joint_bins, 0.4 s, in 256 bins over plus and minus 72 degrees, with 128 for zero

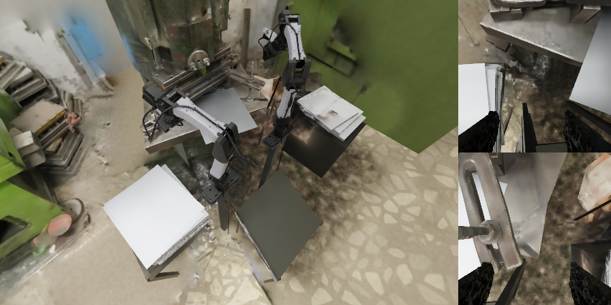R joints -42 90 108 -88 -16 -32, 271 -400 629, 44 0 -90, -10 -99 -5, 64. L joints 12 78 92 -81 12 10, 283 257 604, 41 -11 -91, -4 -99 10, 57. Camera -339 515 1358, 38 -38 -85, -71 -71 0

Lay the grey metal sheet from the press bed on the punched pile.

126 122 120 130 131 146 172 130 132 111 143 145 124 153
